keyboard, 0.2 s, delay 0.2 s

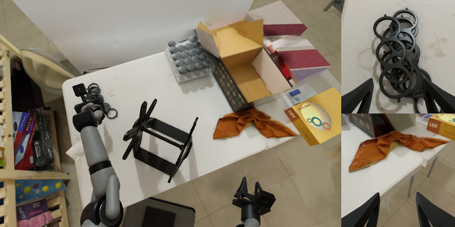R 301 678 -26, 33 42 85, 93 0 -36, 45. L -353 717 302, -31 76 57, 91 6 41, 60. Base. Camera 804, 1 94 34, 100 -1 0

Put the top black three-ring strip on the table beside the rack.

R> x1 L> d2 f9 w1 z8
